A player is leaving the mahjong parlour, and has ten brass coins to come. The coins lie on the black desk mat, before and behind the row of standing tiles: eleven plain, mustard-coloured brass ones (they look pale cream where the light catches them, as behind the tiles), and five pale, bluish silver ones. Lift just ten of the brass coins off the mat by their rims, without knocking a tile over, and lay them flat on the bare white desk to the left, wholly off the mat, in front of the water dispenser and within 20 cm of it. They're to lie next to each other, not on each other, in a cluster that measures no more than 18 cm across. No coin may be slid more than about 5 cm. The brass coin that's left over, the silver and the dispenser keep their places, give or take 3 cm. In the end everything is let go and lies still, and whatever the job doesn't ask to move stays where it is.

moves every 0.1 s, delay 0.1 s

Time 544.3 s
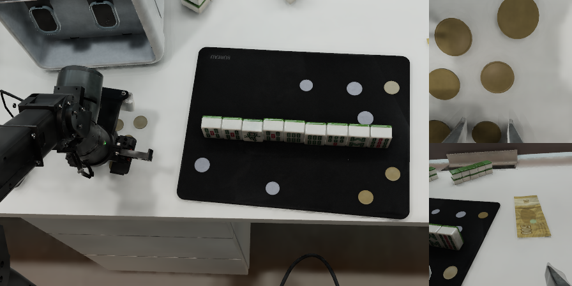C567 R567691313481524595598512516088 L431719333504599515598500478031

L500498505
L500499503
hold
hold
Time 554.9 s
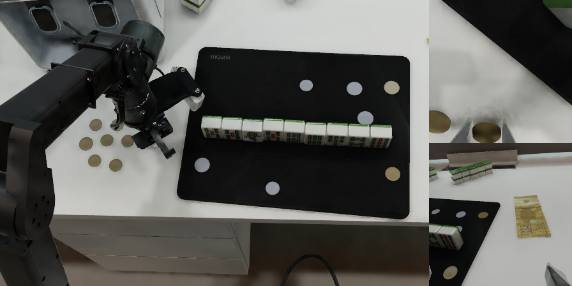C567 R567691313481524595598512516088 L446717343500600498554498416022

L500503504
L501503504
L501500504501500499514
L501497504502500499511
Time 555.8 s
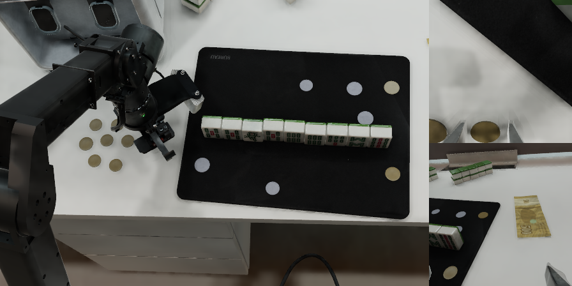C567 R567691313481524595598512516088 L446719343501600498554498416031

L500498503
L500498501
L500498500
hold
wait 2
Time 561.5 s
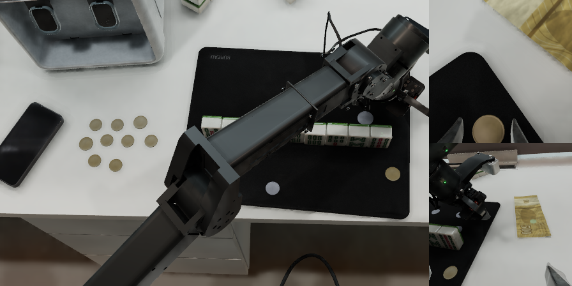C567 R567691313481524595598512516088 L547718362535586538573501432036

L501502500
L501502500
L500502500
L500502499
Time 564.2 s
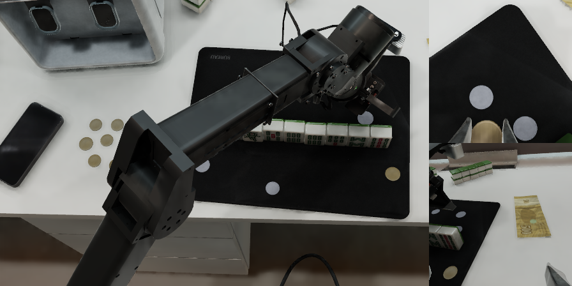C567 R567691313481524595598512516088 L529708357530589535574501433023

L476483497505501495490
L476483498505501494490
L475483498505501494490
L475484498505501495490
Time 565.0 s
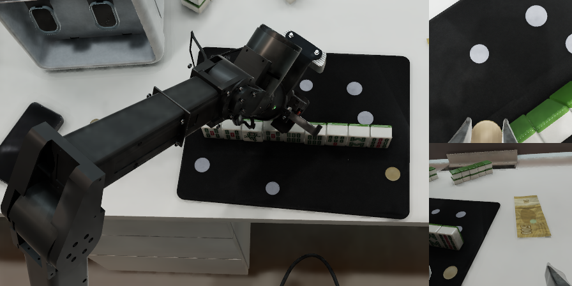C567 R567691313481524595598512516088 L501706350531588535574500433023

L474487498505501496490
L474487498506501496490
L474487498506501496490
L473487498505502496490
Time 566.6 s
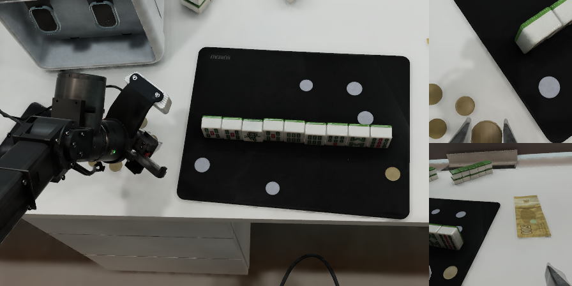C567 R567691313481524595598512516088 L448706336534587536575497434023

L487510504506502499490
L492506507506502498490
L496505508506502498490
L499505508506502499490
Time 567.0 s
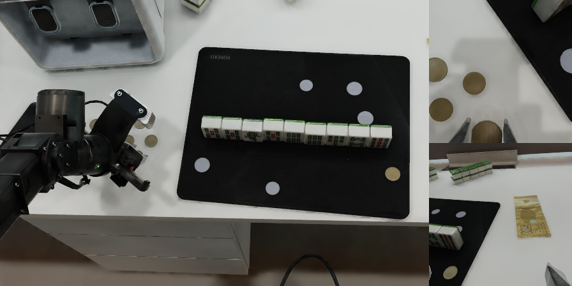C567 R567691313481524595598512516088 L442712334535587535575497434023

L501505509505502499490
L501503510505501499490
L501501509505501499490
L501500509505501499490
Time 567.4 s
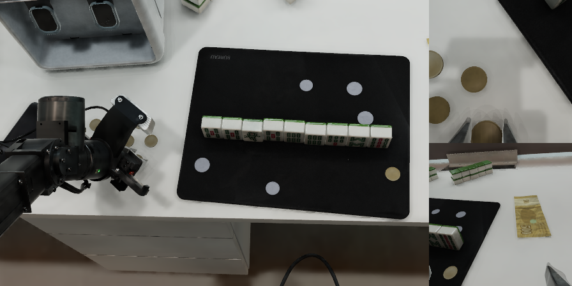C567 R567691313481524595598512516088 L441717334535587535574497433023

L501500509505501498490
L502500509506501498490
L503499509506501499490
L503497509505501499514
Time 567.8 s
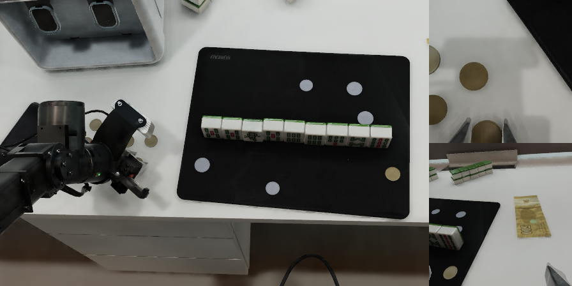C567 R567691313481524595598512516088 L440719334535586536574497433023

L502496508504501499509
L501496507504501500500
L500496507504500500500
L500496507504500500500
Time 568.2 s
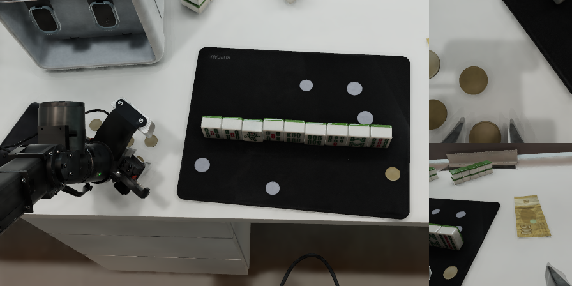C567 R567691313481524595598512516088 L441719334537586536574497433032

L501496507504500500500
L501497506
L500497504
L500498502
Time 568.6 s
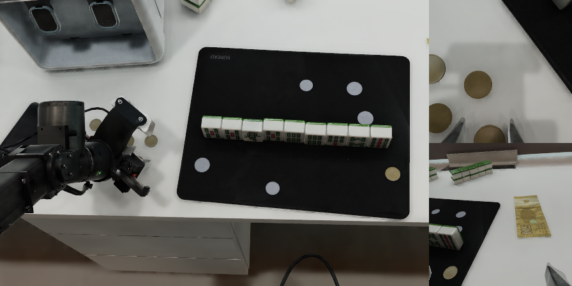C567 R567691313481524595598512516088 L441719335536585538574499433032

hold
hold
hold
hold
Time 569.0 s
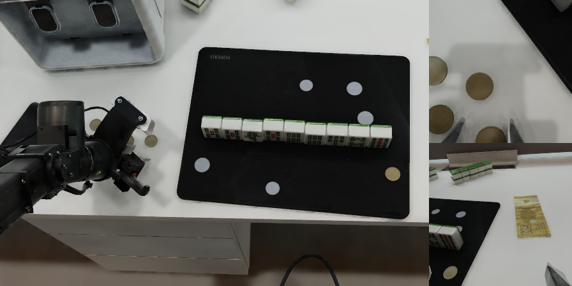C567 R567691313481524595598512516088 L441718336536585539574499433032

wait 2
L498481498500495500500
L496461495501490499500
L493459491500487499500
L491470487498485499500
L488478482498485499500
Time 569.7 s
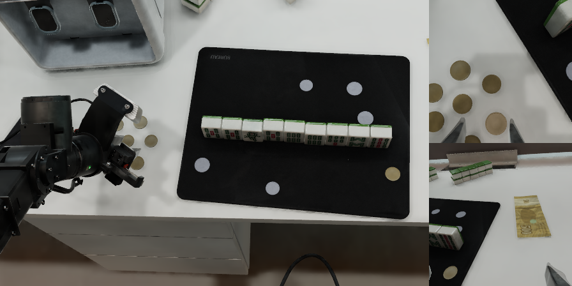C567 R567691313481524595598512516088 L439705334532583546581501442032

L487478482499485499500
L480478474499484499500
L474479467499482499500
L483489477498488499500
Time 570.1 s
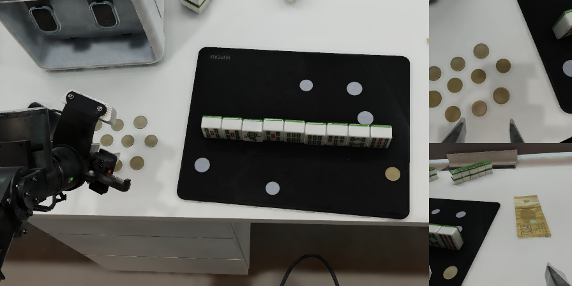C567 R567691313481524595598512516088 L434696328525582552590501456032

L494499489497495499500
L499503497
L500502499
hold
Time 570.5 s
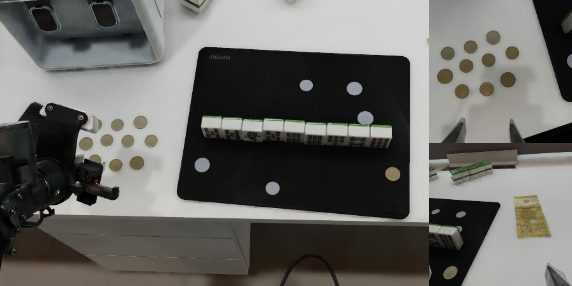C567 R567691313481524595598512516088 L430693323520582554594500465032

hold
hold
hold
hold
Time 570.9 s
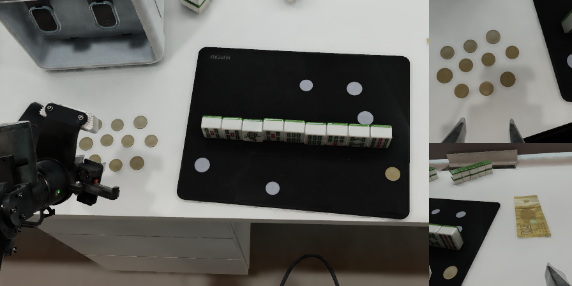C567 R567691313481524595598512516088 L430693323520582554594499466032

hold
hold
hold
hold
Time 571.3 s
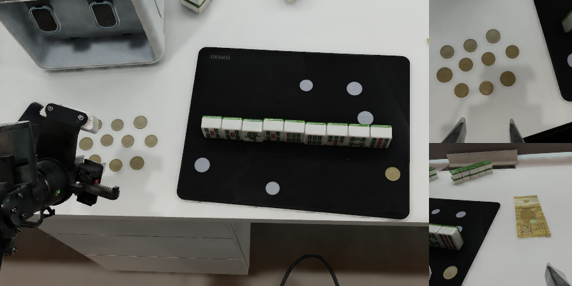C567 R567691313481524595598512516088 L430694323520582553594499466032

hold
hold
hold
hold
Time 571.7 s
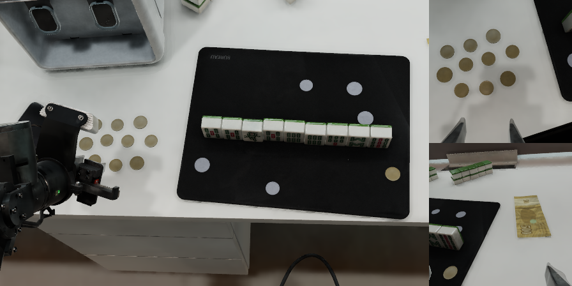C567 R567691313481524595598512516088 L430694323520582553594499466032

done
